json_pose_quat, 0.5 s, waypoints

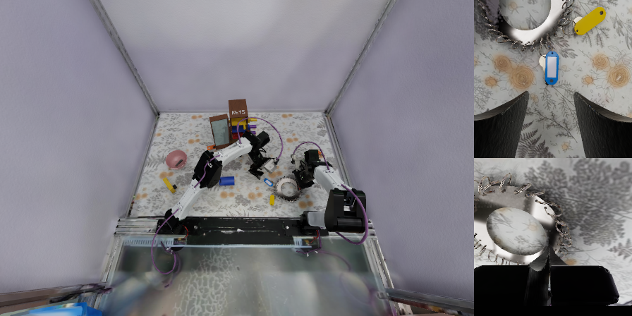R 198 -302 26, 19 14 -97, 29 -95 -9, 0. L 263 -121 51, -49 -51 -71, -72 70 -1, 65. Camera -173 -1 957, 51 2 -86, 1 -100 -2
{"right": {"position": [0.198, -0.302, 0.026], "rotation": [0.059, -0.982, -0.143, -0.105], "gripper": 0.000}, "left": {"position": [0.263, -0.121, 0.051], "rotation": [0.351, 0.358, -0.851, 0.154], "gripper": 0.065}}

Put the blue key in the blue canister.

{"right": {"position": [0.178, -0.318, 0.010], "rotation": [0.024, -0.986, -0.158, -0.057]}, "left": {"position": [0.259, -0.126, 0.048], "rotation": [0.359, 0.354, -0.850, 0.153], "gripper": 0.066}}
